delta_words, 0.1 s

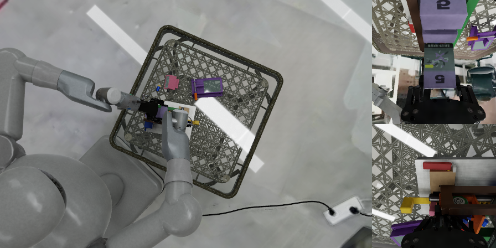R -20 1398 147, 2 99 10, -98 0 19, 5. L -95 1295 178, 69 71 -14, 18 1 98, 50. Camera 1491, 0 99 10, 100 0 0

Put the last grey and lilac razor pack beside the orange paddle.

R right 0 tipaway 0 close 5 L left 1 down 6 near 1 tipaway 0 close 43
